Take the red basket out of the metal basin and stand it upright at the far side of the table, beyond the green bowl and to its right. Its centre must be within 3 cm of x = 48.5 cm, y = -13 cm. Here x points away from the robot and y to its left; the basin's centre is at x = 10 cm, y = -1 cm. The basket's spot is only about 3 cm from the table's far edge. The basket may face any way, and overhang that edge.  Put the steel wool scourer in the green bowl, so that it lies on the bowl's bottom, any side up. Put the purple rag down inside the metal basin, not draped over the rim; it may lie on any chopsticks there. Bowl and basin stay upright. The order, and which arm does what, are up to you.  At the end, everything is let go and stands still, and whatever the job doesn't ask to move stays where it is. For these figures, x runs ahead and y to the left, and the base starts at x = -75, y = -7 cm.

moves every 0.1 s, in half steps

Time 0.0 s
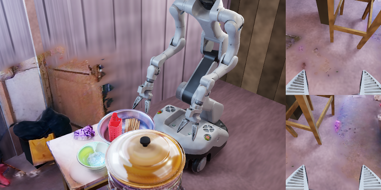C534 R492866727469587462424501565119e576759810 L572865655466587464427500568119e661759732 E500533

R500476497497496503500 L494474503499518501500 B500500502 E503502
R500448494496492504500 L487446504497536503500
R506412495493486507488 L487420504496554501500
R509386492491482508488 L486404505497562503500
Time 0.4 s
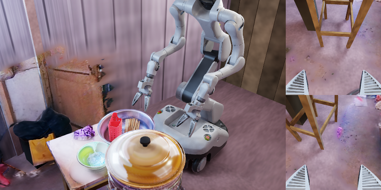C534 R491852725468583455420501560109e576759816 L567853658455585475449498586119e670755722 E500533

R510372493490478509486 L483388508494566503500
R510366493488476511492 L477380510494566503500
R510364493487478509487 L468372527496562501495
R506362495487478509492 L464368532494556500495
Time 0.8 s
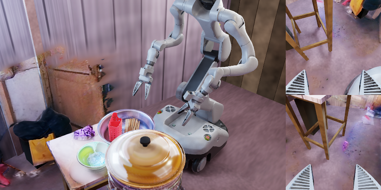C534 R492824722470576443412501547091e573758828 L561829665446584496491498600115e679743700 E500533

R506362492485478508487 L456370550496544498490
R506362492485478508492 L455376557496532496493
R505362490485478508487 L447382572496518493489
R506362489485478508492 L450386573499512499492
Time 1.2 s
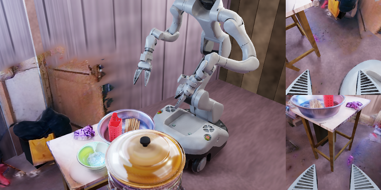C534 R493795720476568430406500533074e564756835 L552807680448585508512498599101e673734684 E500533

R503418494491488505500 L466428537495500494500
R503420492491488505492 L465418548494496487492e416358368
R505394490489482502492 L458390576492494483492e368358366
R501396489488484505492 L458374581493492480491e346354372
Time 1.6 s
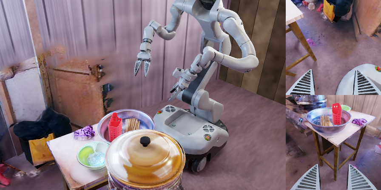C534 R494776718482561423403500523062e556756837 L544801690448585510514497599090e666724673 E500533

R499420490490488504500 L462360586491492478495e329344380
R503460494496494501500 L480374558490492477500e353360401
R499486499 L501396528487490477500e382378421
L515418502488490478500e411400440
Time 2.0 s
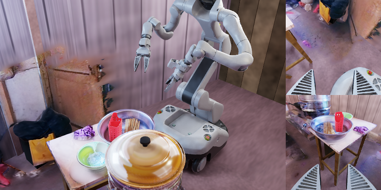C534 R493769718483559421402499520060e551755836 L539791702451587511514496599086e653714663 E500533

L518440484487492482500e438422459
L508460474489494491500e464450476
L489474473493496501500
L495494488
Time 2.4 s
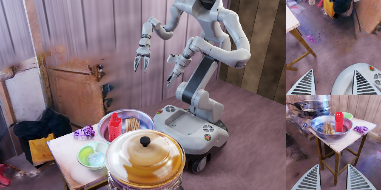C534 R493769718484559421402499520060e551755836 L541785700456590505511500599086e646706659 E500533

L499498496
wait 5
B505501501
B510503501
B514504501
B518506501
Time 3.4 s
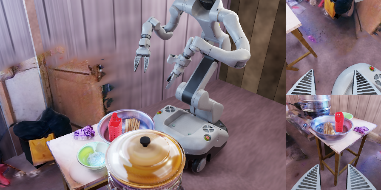C534 R493768716484559421402499520060e550755834 L540784698456590505510500599086e645706658 E500533

B520507501
B521508501
B521508501
B521508500
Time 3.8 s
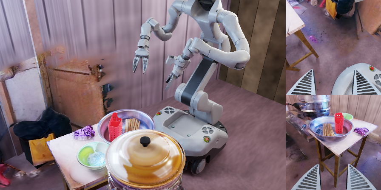C534 R491768712484559421402499519060e548755830 L538784694456590505510500599086e644705653 E500533

B521508500
B521508501
B521508501
B521508501
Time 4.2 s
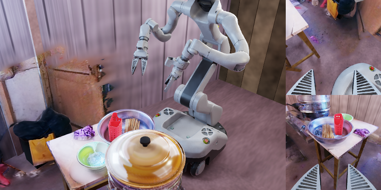C534 R489768707484559421402499519060e546755825 L536784689456590504510500599086e642705649 E500533

B521507501
B521507501
B521507500
B521508501
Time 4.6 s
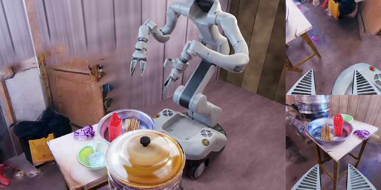C534 R487768702484559421402499519060e544755821 L534784684456590504510500599086e640705644 E500533

B521508501
B521508501
B521508501
B521508501
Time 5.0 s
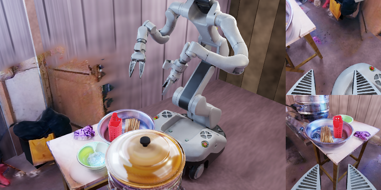C534 R485768698484559421402499519060e542755816 L532784680456590504510500599086e638705640 E500533

B521508501
B521508500
B521508500
B521508501
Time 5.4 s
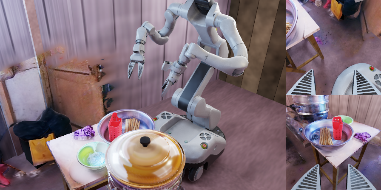C534 R483768693484559421402499519060e540755811 L531784675456590504510500600086e636705635 E500533

B521508501
B521508501
B521507501
B521507501
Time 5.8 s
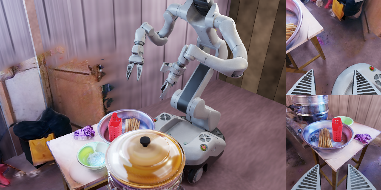C534 R481768688484559421402499519060e538755807 L529784670456590504510500600086e634705630 E500533

B521507500
B521508500
B521508501
B522508501
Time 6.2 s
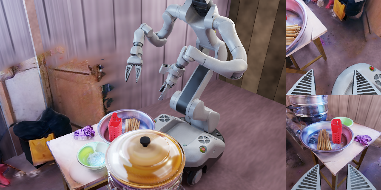C534 R479768683484559421402499519060e536755802 L527784665456590504510500600086e632705626 E500533

B522508501
B522508501
B521508501
B521508500
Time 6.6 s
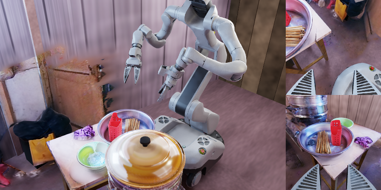C534 R477768678484559421402499519060e534755797 L525784661456590504510500600086e630705621 E500533

B521508500
B521508501
B521508501
B521508501
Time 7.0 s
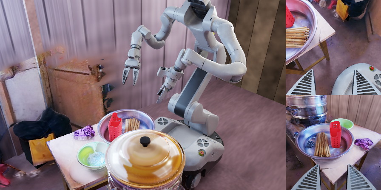C534 R475768674484559421402499519060e532755792 L523784656456590504510500600086e628705616 E500533

B521507501
B521507501
B521507501
B521508501
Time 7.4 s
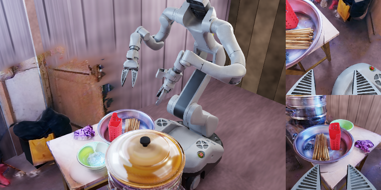C534 R473768669485559421402499519060e530755788 L521784651456590504509500600086e627705612 E500533

B521508501
B521508500
B521508500
B521508501
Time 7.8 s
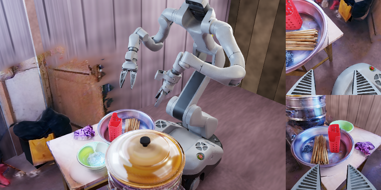C534 R472768664485559421402499518060e528755783 L519784647456590504509500600086e625705607 E500533

B521508501
B521508501
B521508501
B521508501
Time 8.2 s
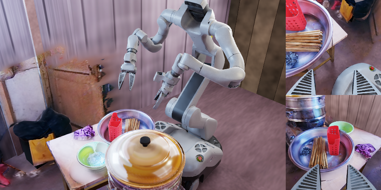C534 R470768659485559421402499518060e526755778 L517784642456590504509500600086e623705603 E500533

B521507500
B521507501
B521507501
B521508501
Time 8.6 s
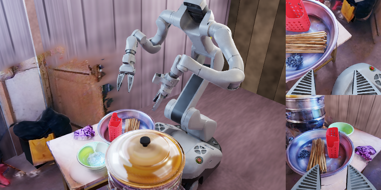C534 R468768655485559421402499518060e524755774 L515784637456590504509500600086e621705598 E500533

B521508500
B521508501
B522508501
B522508501
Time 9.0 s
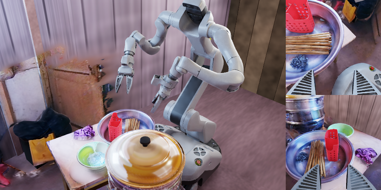C534 R466768650485559421402499518060e522755769 L513784632456590504509500600086e619705594 E500533

B522508501
B521508501
B521508500
B521508500
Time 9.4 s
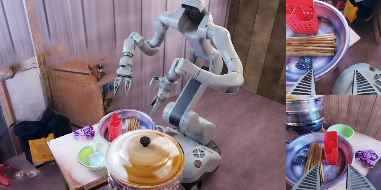C534 R464768645485559421402499518060e520755764 L511784628456590504509500600086e617705589 E500533

B521508501
B521507501
B521507501
B521507501
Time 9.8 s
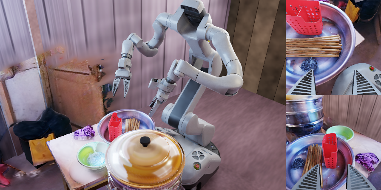C534 R462768640485559421402499518060e518755759 L509784623456590504509500600086e615705584 E500533

B521508501
B521508501
B521508500
B521508500
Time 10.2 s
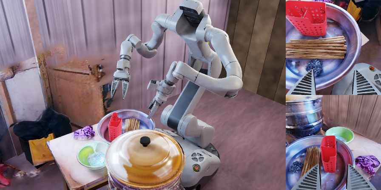C534 R460768636485559421402499518060e516755755 L508784618456590504509500600086e614705580 E500533

B521508501
B521508501
B521508501
B521508501
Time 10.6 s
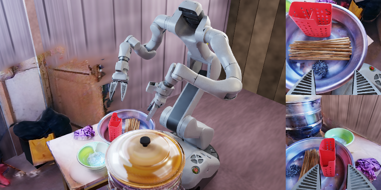C534 R458768631485559421402499518060e514755750 L506784613456590504509500600086e612705575 E500533

B521508501
B521508500
B521507500
B521507501
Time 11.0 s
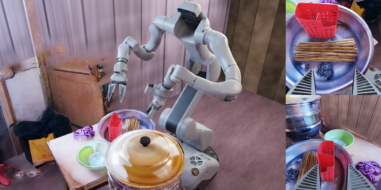C534 R456768626485559421402499518060e512755745 L504784609456590504509500600086e610705570 E500533

B521507501
B521508501
B521508501
B517506500
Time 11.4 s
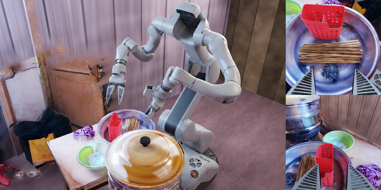C534 R454769621485559421402499518060e510755741 L502784604456590504508500600086e608705566 E500533

B512505500
B508503500
B504502500
hold
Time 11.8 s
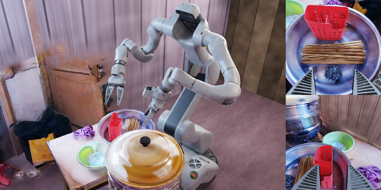C534 R454769619485559421402499518060e507755738 L501784602456590504508500600086e607705564 E500533

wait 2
R498524470509498498483
R494548441517498496483
R486552441514500498488
R475560456514502501500e430482481
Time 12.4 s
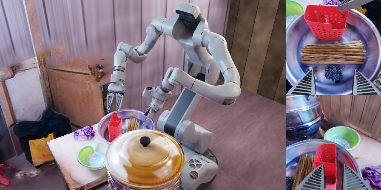C534 R455778610489566426401501516039e497754734 L501784602456590504508500600086e607705564 E500533

R479554470507500502500e465488496
R483542475
R492526488498502501461
R496512498500502500461
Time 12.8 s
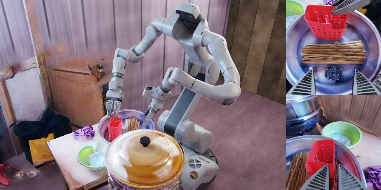C534 R453785606488567427401500516010e494753734 L501784602456590504508500600086e607705564 E500533

R497504500500500500482e493496504
Re493496504
hold
hold
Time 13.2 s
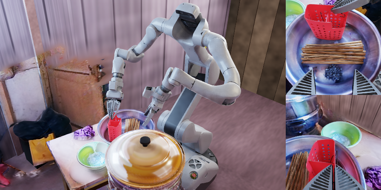C534 R452785606488567426401500516002e493752734 L501784602456590504508500600086e607705564 E500533

R500472500
R500442500
R489410494
R481398490e386438488
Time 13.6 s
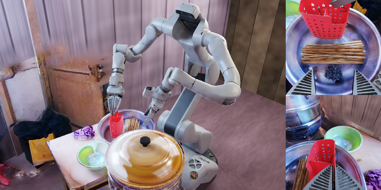C534 R454776605490567426401502515002e486750730 L501784602456590504508500600086e607705564 E500533

R454404487e379426489
R438406480500504506498e391426478
R446436483500504506498
R475474493
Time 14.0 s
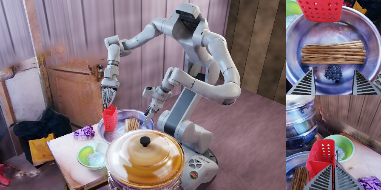C534 R447762603488567427401500517002e471740728 L501784602456590504508500600086e607705564 E500533

R496494498
hold
hold
hold
hold
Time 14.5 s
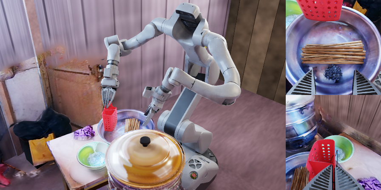C534 R446762603488567427401500516002e470740727 L501784602456590504508500600086e607705564 E500533

hold
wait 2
R473502481500504500498
R447504464500508500498
R405496439497514503498e459468464
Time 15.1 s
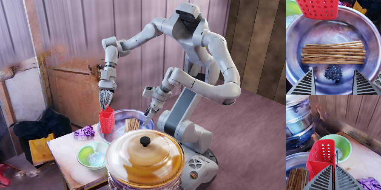C534 R441765598487568428402501519002e467738723 L501784602456590504508500600086e607705564 E500533

R385492422497516503498e451460453
R361484416497520505498
R362478414495520504498
R372480407494518502498e466462415
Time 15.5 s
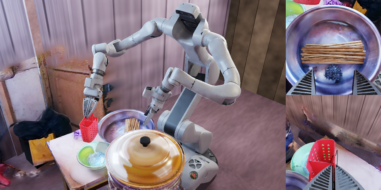C534 R418768584477569431405499531002e460732710 L501784602456590504508500600086e607706564 E500533

R373480409494518502498e469456413
R366480410494518502498
R375492407494518502498
R402532418494516502498
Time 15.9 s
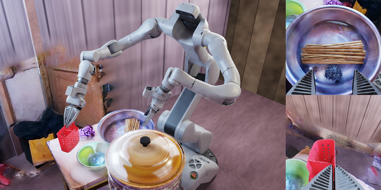C534 R393771569468568434409498542002e457726693 L501784602456590504508500600086e607706564 E500533

R426568429496512501498
R459586453497508500498
R477576467496504501498
R493558480
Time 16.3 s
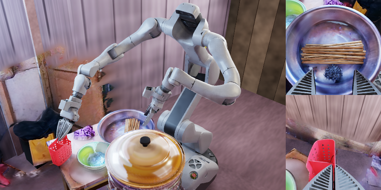C534 R385787561465567435412499547002e461727683 L501784602456590504508500600086e607706564 E500533

R499542490
R502518496499500498536
R503508497500500500536
R502502496500500500525
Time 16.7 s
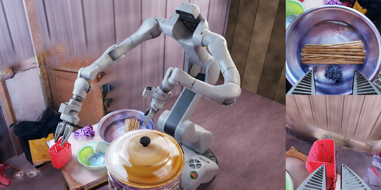C534 R385791560465567435412499547035e462728682 L501784602456590504508500600086e607706564 E500533

R502502496500500500505
hold
hold
hold
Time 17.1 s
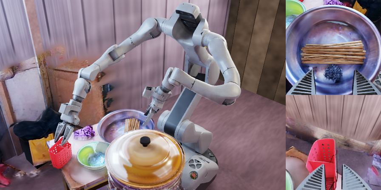C534 R385791560465568435412499547037e462728682 L501784602456590504508500600086e607706564 E500533

hold
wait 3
R505468512 L494518500502500499495
R511438525497500500500 L490534498500500497495
R525440563499506498500 L490554504502500496492e482508500
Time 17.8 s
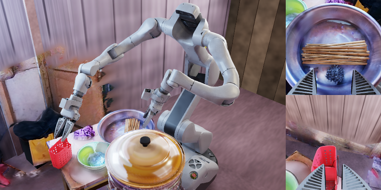C534 R386781562464565434412500548037e461728687 L500789601457590503508500600080e606708564 E500533

R539456594502510499500 L488564508502500496492e479506500
R558492616509514498512 L483552499500498497492
R567518627512516495512 L487550501500498497492
R577546626516518491533 L495546507502498499494
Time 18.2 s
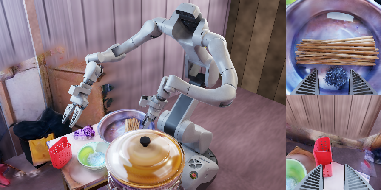C534 R395775583457568440419500558053e463736701 L498800600459591502507501600068e602710565 E500533

R578558623519520489528 L501542510e496492495
R584564612520520483540 L504534510e495480491
R582562609520520483531 L494516490
R567552590515518487534e383344665 L496518495
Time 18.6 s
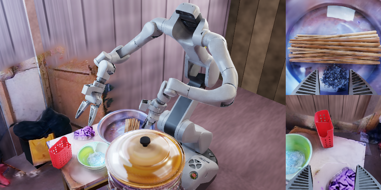C534 R415785598461578451423502564104e467739711 L498807601459591503507500600066e602709565 E500533

R521538619516528491521e377306657 L503526503
R473516616512530495511e420350606 L504520505502500499495e497494497
R457498588506524498500e460408564 L502508506502500499495e496490495
R455476534501512504500 L493494495500500503492
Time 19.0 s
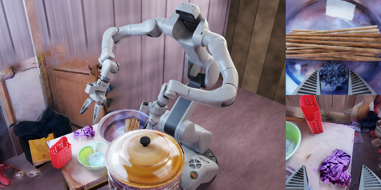C534 R415789612458582461432500573119e453718728 L499810602460592503507499600060e602709565 E500533

R490490504 L491490492497500503492
L496490498498500501492
R503504503 L497494503500502500492
R503504503 L498496504501502502492
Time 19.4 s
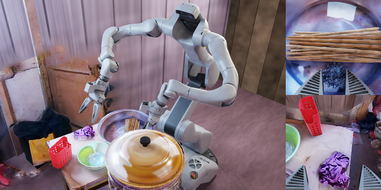C534 R415788612457582461432500573119e453717728 L499809601460591503507500600047e602709564 E500533

R501502504 L498496504501502502492
L498498501500500500492
L500500503500500500492
L500500503500500500492
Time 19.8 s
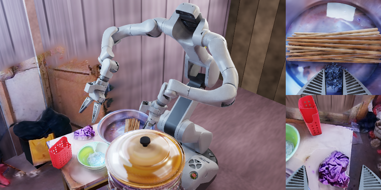C534 R415788612458582461432500573119e453717728 L498809602459591503507500600036e602709564 E500533

L500500500500500500492
L500500500500500500492
L500500500500500500492
L501500502500500500492
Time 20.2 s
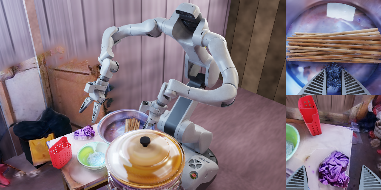C534 R415788612458582461432499573119e453717728 L498809602459591503507500600032e602709564 E500533

L501500502500500500495
L500500500500500500495
L500478500500500500506
L500454500
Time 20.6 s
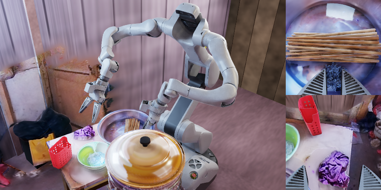C534 R415788612458582461432499573119e453717728 L499806602460591504507499600032e603707564 E500533

L490424495499494511500
L482410492499488520500e541456489
L488422495500488518500e540458492
L486428491499490517500
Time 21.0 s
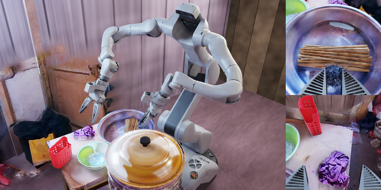C534 R415788612458582461432499573119e453717728 L496791602450586501500499600032e608701563 E500533

L492458494499494511500
Re496490501 L497486497
Re496490501
R493490492
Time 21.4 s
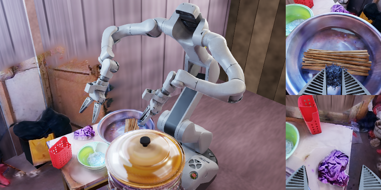C534 R415788613458582462432499573119e453716728 L496788601447585499498500600032e611700563 E500533

R498498494
hold
hold
hold
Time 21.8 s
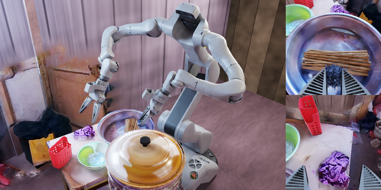C534 R415788612458582461432500573119e453716728 L496787601447585499498500600032e611700563 E500533

hold
hold
hold
L477500483500494500500
